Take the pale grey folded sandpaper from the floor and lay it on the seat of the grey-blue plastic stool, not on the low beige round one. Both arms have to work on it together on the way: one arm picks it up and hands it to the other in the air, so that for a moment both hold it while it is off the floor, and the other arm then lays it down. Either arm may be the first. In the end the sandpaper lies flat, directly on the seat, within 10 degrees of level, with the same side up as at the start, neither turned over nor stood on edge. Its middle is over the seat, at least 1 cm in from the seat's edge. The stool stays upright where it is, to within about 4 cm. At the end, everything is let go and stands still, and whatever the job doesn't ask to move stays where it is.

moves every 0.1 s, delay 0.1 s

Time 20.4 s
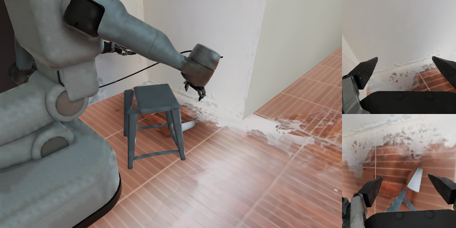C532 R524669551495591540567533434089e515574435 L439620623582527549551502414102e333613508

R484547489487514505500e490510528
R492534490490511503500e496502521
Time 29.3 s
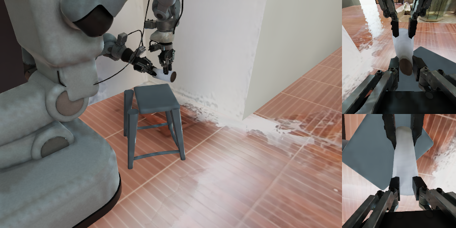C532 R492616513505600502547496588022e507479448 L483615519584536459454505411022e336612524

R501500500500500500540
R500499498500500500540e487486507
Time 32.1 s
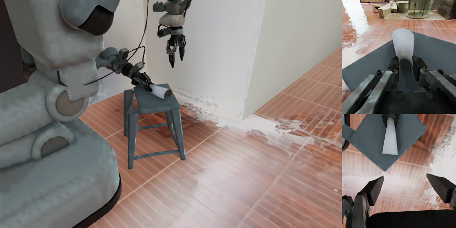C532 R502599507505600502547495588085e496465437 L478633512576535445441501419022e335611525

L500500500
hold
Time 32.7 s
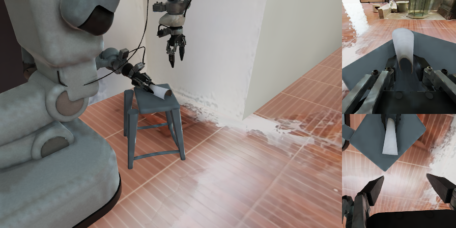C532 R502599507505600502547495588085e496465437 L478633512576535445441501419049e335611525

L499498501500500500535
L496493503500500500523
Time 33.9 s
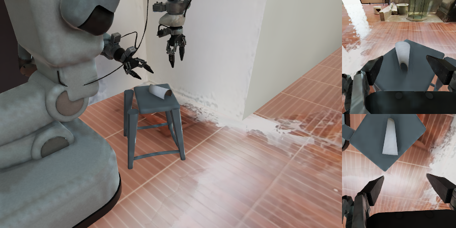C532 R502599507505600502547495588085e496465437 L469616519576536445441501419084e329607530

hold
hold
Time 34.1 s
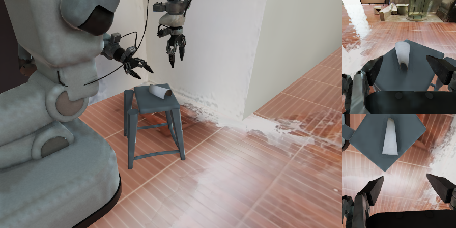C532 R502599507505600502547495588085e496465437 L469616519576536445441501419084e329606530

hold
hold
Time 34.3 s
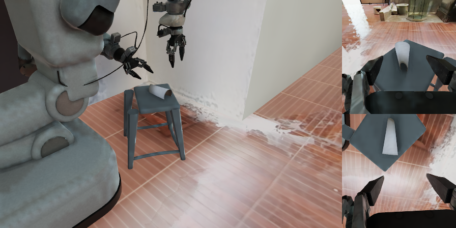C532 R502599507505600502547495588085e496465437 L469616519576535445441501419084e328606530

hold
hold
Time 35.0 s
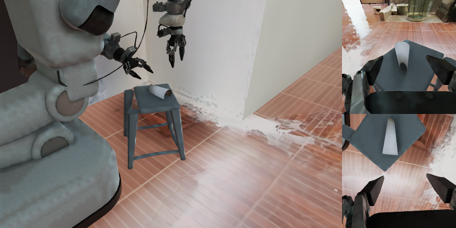C532 R503599507505600502547495588085e496465437 L468616519576535445441501419084e328606530

done
